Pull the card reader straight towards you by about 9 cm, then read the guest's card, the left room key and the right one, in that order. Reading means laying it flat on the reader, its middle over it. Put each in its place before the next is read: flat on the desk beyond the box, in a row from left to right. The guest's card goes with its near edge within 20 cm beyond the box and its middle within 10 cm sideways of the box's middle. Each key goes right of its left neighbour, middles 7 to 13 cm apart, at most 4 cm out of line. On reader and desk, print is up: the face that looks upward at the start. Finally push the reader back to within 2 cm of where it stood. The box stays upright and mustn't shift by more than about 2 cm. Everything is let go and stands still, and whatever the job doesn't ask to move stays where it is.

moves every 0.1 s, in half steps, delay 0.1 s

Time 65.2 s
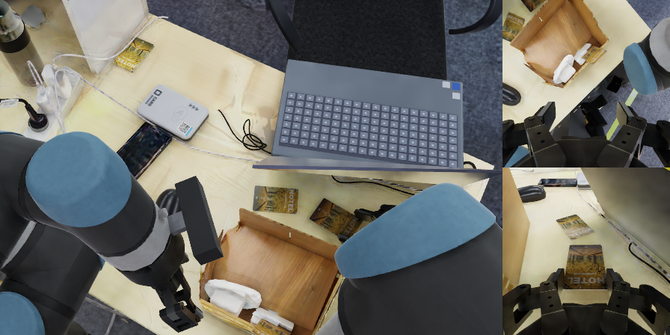C562 R546741345431553550559501581049 L480678299523597493528487405072

R499504503
hold
R500500500500500500517
R500500500500500500517
R500500500500500500517
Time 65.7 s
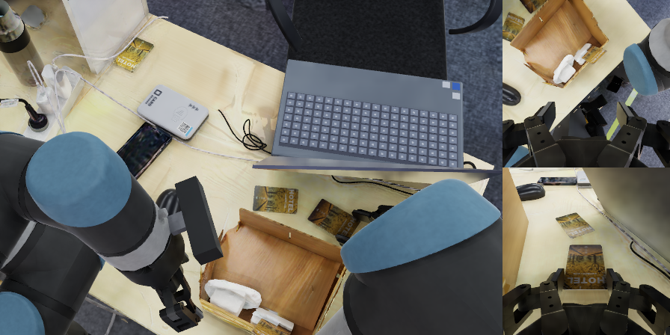C562 R545743346431553550559501581054 L480678299523597493528487405072

R500502500500500500507
R514490488
R528480479
R544460453496498488500
R548448436494498479500
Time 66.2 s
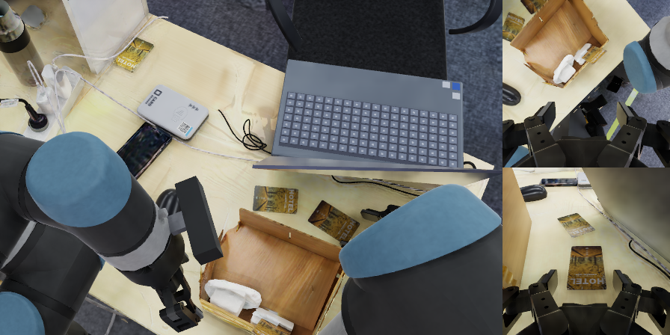C562 R548740343431553549559502581066 L480678299523597493528487405072

R541450435491498473500
R529460447494498479500
R513480473496498488500
R507490487
hold
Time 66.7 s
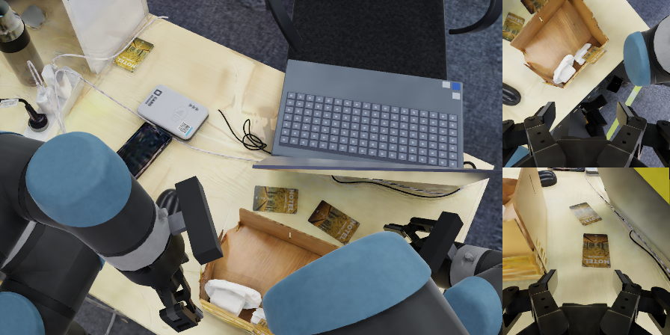C562 R554732332439565545557497582066 L480678299523597493528487405072

hold
R500498496498500496500
R499494485494494487500
R497486472487488475500
R499476458484484463500
R503466447478482453500
R511456436476482443500
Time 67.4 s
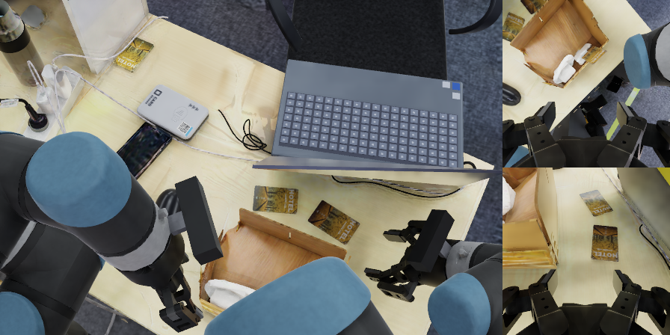C562 R554729327447577536551495586066 L480678299523597493528487405072

R520444429474484435500
R529432425476488429500
R533420423479492428500
R536410424482498428500
R535404427486502433500
